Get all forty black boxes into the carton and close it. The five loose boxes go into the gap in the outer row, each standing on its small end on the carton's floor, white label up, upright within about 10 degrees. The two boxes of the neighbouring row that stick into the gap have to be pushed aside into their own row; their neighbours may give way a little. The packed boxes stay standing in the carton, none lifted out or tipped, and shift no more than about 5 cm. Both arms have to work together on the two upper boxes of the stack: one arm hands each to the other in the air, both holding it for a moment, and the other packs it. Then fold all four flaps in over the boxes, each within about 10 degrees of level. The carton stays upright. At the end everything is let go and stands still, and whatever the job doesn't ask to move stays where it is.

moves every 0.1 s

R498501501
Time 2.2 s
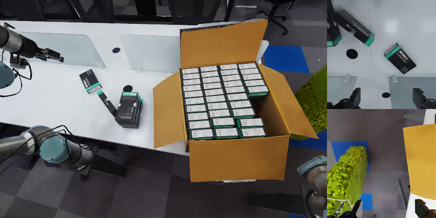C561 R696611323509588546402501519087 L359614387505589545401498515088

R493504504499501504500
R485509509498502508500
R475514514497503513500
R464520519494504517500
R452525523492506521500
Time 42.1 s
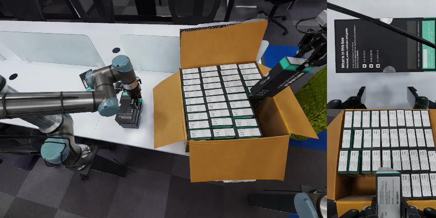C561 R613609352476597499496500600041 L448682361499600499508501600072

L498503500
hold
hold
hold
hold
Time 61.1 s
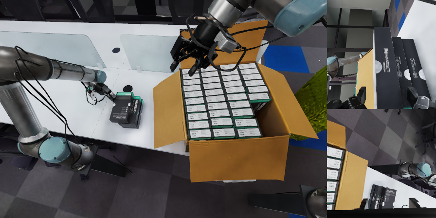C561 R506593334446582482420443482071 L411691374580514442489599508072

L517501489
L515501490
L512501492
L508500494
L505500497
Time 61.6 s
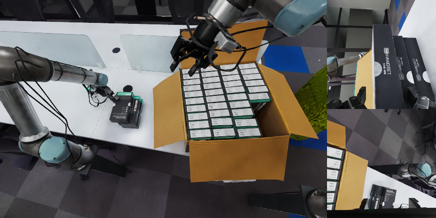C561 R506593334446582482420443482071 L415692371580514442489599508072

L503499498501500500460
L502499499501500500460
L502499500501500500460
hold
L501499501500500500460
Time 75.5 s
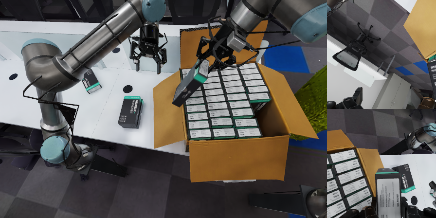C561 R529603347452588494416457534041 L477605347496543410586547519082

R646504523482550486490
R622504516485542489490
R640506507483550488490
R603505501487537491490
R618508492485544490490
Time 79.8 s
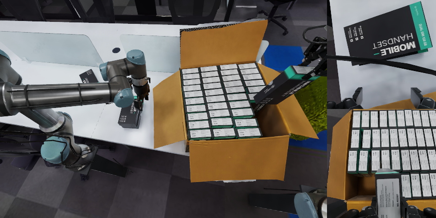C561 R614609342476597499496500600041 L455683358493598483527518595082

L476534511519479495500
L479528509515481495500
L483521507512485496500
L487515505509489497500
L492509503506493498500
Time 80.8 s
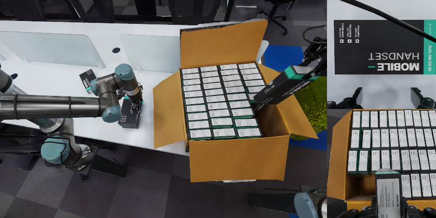C561 R614609342476597499496500600041 L448692361500600500507500600082

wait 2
R500506500499501501490
R501512500499501502490
R501512500499501502490
R503515500
R506517500499501502490
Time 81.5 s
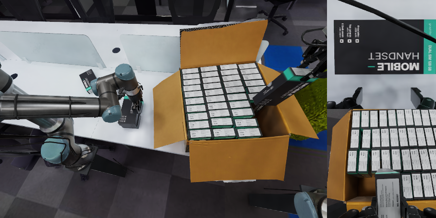C561 R614612342475597499497501600041 L448692361500600500507500600082

R506515500
R508517500
R509518501
R508515501
R509516501
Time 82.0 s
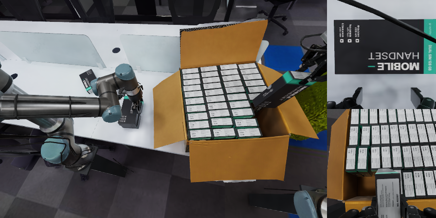C561 R617617342474597498497501600041 L448692361499600500507500600082

R510517500
R508514500
R505517500500500498490
R502519500500500496490
R500515500500500496490
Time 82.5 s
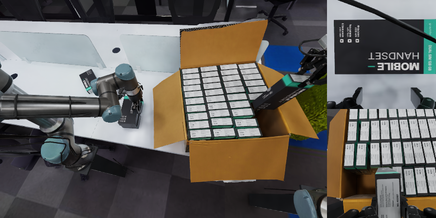C561 R618622342475597498497501600041 L448692361500600500507500600082

R495515500500500494490
R490514500501500493490
R489513500500500492490
R487515500500500492490
R485516500500500491490
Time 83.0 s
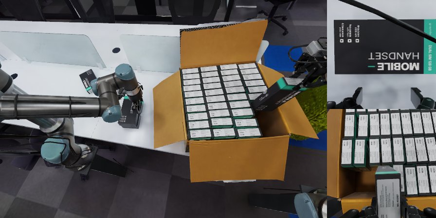C561 R616626342482598499498501600041 L448692361500600500507500600082

R486515500500500492490
R486517499500500492490
R487519499500500493490
R488520499500500493490
R489521500500500494490
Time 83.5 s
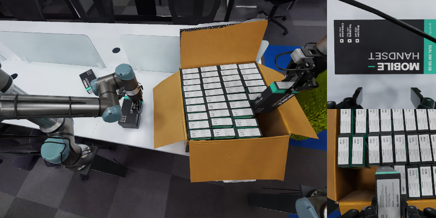C561 R612631341490599499498501600041 L448692361500600500507500600082

R489522500500500494490
R490522500500500495490
R491523501500500495490
R492523501500500496490
R493523501500500497490
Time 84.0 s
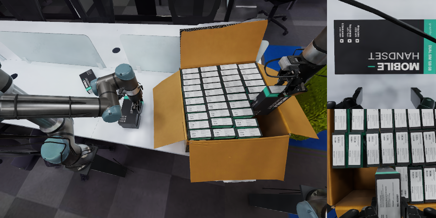C561 R609637342495600499498500600041 L448692361500600500507500600082

R495524502
R496525502
R497524502
R498525502
R498525502
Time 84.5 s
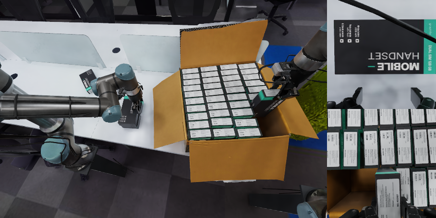C561 R608644342497600500498500600041 L448692361500600500507500600082

R499524502
R499525502
R499525503500500499490
R499525503
R499525503
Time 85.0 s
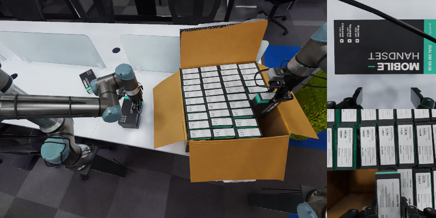C561 R607651343497600500498500600041 L448692361500600500507500600082

R499525502
R499524502
R499524502
R499523501
R499521501
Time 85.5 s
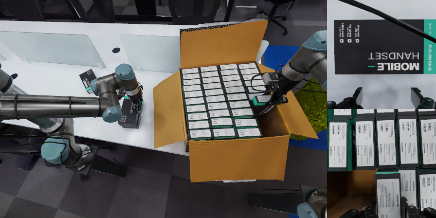C561 R607658344497600500498500600041 L448692361500600500507500600082

R500519500
R500514500
R500509500
R500506500500500499515
R500503500500500499515
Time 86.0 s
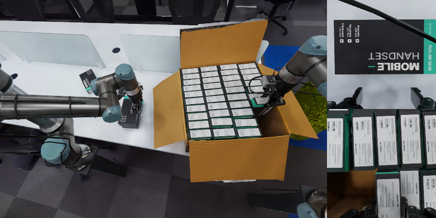C561 R607661344497600500498500600041 L448692361500600500507500600082

R500502500500500500515
R500502500499500500515
R500502500499500500515
hold
hold
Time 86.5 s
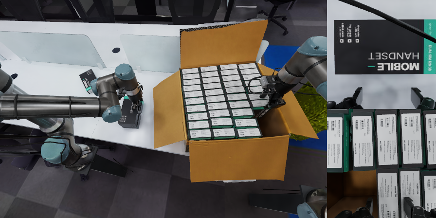C561 R607662344498600499498501600056 L448692361500600500507500600082

hold
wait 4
R495490499501497501500
R490481499502495502500
R474471498503487504500
R460464497505481506500
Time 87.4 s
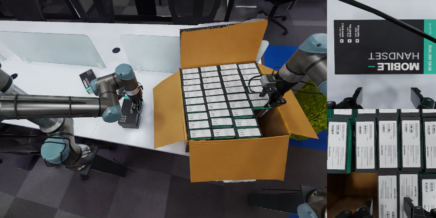C561 R605658344496600500493500600056 L448692361500600500507500600082

R448461496506475508500
R441459495507472509500
R437458494507470510505
R435457494508470510505
R435457493508469510506
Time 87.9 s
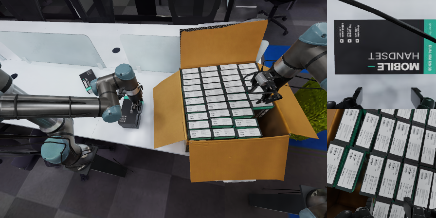C561 R588646342486599504466491594057 L448692361500600500507500600082

R434458494508469510506
R434459494507469510505
R434459494507469511500
R434458493507469511500
R434458493507469511500
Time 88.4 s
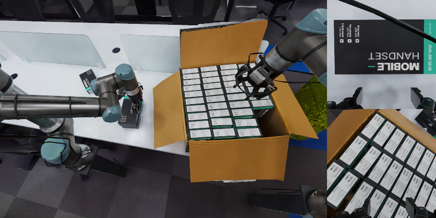C561 R568633340474596505440479577063 L448692361500600500507500600082

R434458493507468510500
R434458493508468510500
R434458493508468510500
R434459493508469510500
R434459493507469510505
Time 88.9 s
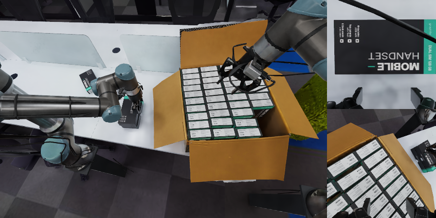C561 R548621339462593502421467552063 L448692361500600500507500600082

R435459493507469511505
R435459493507469511507
R435458493507469511507
R434458493507469510505
R434458493508469510500
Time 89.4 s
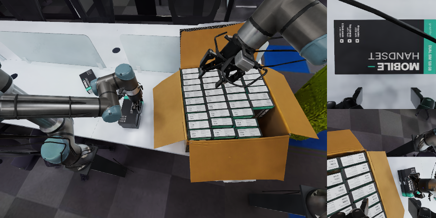C561 R529608337452588494414455522070 L448692361500600500507500600082

R434459493508469510500
R434459492508469510500
R439462493507470510500
R443464493506472509500
R458475494504480507500
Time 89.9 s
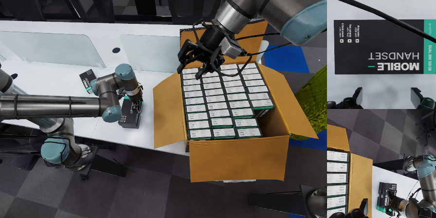C561 R510596335447583485417445491071 L448692361500600500507500600082

R472484496503487505500
R484492497502493503500
R492496498501496501500
R496499498
R498500499
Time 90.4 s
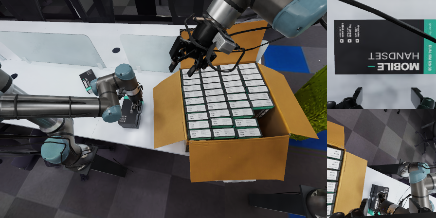C561 R505593334446582482420443482071 L448692361500600500507500600082

hold
hold
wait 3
L500506500
L499512500
L499518500500500500495
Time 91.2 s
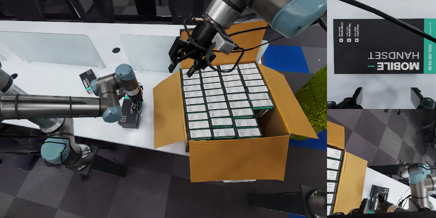C561 R504593334446582481420443482071 L448693361500600500507500600082

L498522499500500500495
L498522499500500500495
L498523499500500500490
L498524500
L498523500
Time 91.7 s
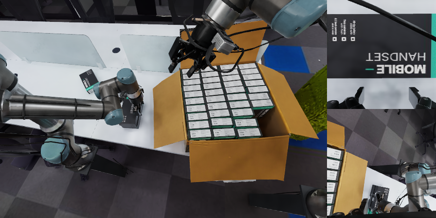C561 R505593334446582482420443482071 L448699361500600500507500600075

L492520500
L487516501
L485512501
L482508501
L480505501
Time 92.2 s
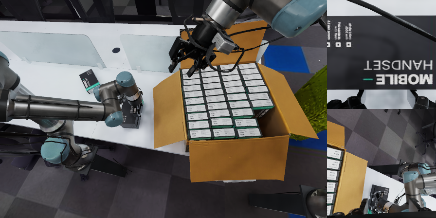C561 R505593334446582482420443482071 L445704361500600500507500600072

L480502501
L478501502
L477501502
L480500502
L484500501
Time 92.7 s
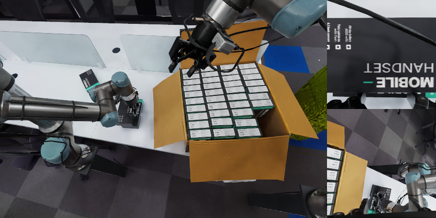C561 R505593334446582482420443482071 L439704361500600500507500600072

L489500501
L493500500
L500487500
L506474499
L502453500
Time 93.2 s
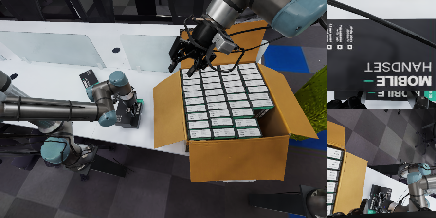C561 R505593334446582482420443482071 L437702361500600500507500600072

L497435501
L486430502
L477430503
L479447502
L484465501
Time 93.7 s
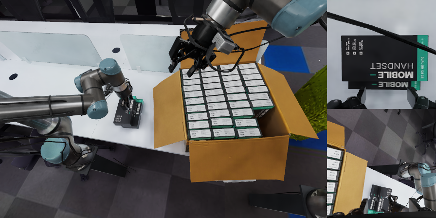C561 R505593334446582482420443482071 L434683362500600500507500600072

L490480501
L494490500
L497495500
L498498500
hold
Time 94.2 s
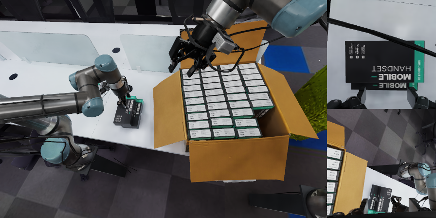C561 R505593334446582482420443482071 L432679362500600500507500600072

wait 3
L498501499499501500500
L492501496497503502500
L482502490493506504500
L470501482488510507500
L458499474483513509500
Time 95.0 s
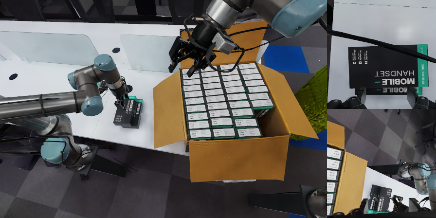C561 R505593334446582482420443482071 L428680360497600495512505599072

L447496465478516510500
L438491456472519511500
L432484448467520509500
L429476441462520507500
L428467435459519504500
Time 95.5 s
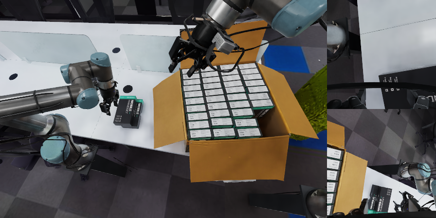C561 R505593334446582482420443482071 L409677346483593468528536589072

L430457430456517501500
L435449427454514497500
L442441427454511493500
L450435429455507490500
L459432433457503487500
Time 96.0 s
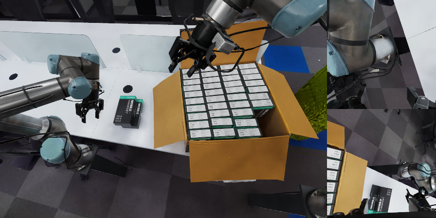C561 R505593334446582482420443482071 L390662325478570432542570558072

L468431439460499486500
L476433446464496485500
L483437454469494485500
L489445463474494487500
L493454471479494489500
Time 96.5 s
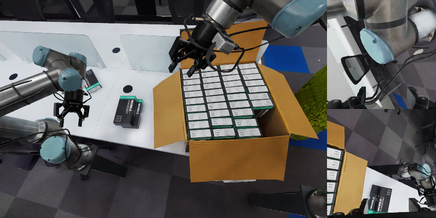C561 R505593334446582482420443482071 L383643309489544411552579532072

L496466480485495492500
L498478487491496494500
L499488493495498497500
L500494496498499498500
L500497498
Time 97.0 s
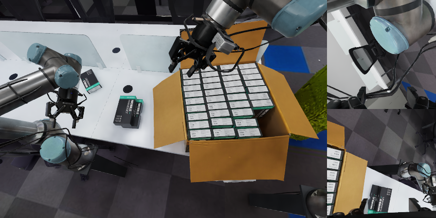C561 R505593334446582482420443482071 L382636305495535406556579526072

hold
hold
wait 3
L502499500498499500500
L507496499494496500500
L516490499488491499500
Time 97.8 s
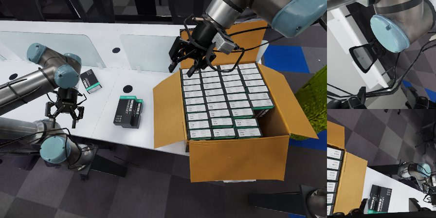C561 R505593334446582482420443482071 L383635304496533406556579526072

L527485501481484498500
L540480506474477497500
L553477516469468496500
L565479531467460496500
L574487550467451498500
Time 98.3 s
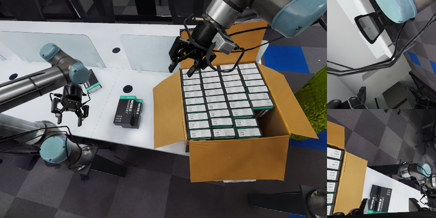C561 R505593334446582482420443482071 L395629307522507403553583518072

L578501571469444501500
L576520591472439506500
L568543607476437513500
L548542588483452512500
L535562592487453518500
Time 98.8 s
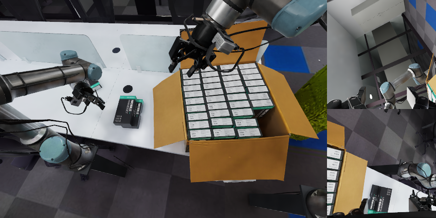C561 R505593334446582482420443482071 L417634332573485434537591520072

L520581592489456524500
L506602593490456530500
L499586572492467525500
L485596563493470528500
L473601551493475530500
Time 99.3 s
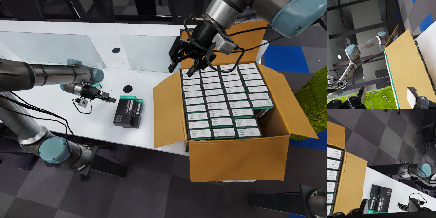C561 R505593334446582482420443482071 L419659357595502470504598520072

L463607540492479533500
L456607529491484533500
L454597516491489530500
L457580506492494525500
L466558500493497518500
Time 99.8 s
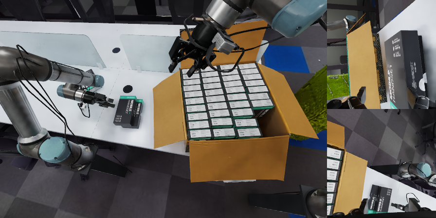C561 R505593334446582482420443482071 L407689366594531484471595510072

L477537498495499512500
L487521497497500507500
L493511498498500504500
L497506499
L498503499
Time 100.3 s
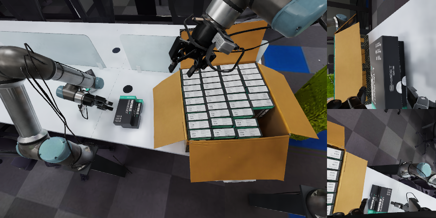C561 R505593334446582482420443482071 L403695365591538484463593507072

L499502500
hold
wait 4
L505501499
L510503498
L516505496
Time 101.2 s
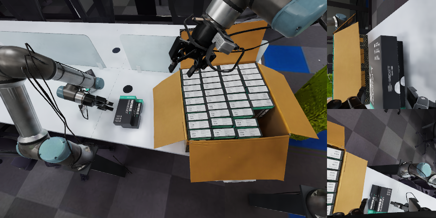C561 R505593334446582482420443482071 L404697365591538484462593506072

L519506495
L519506495
L519506496
L520507496
L518506496
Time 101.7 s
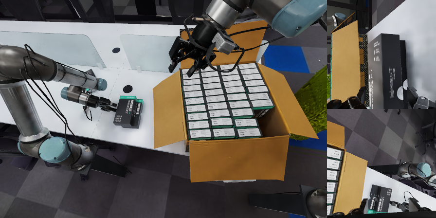C561 R505593334446582482420443482071 L409699364591538484463593506072

L519507496
L520507496
L518507496
L518507496
L518507496
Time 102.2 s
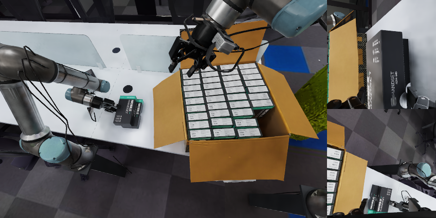C561 R505593334446582482420443482071 L415701363591538484463593506072

L516505497
L514504497
L510503498
L506501498
L503500499501500499460
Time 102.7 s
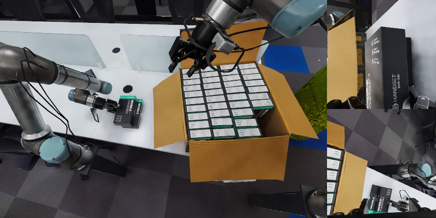C561 R505593334446582482420443482071 L418702362591538484463593506072

L502500499501500499460
L501499499501500500460
hold
L501499499500500500460
L500500500500500500460
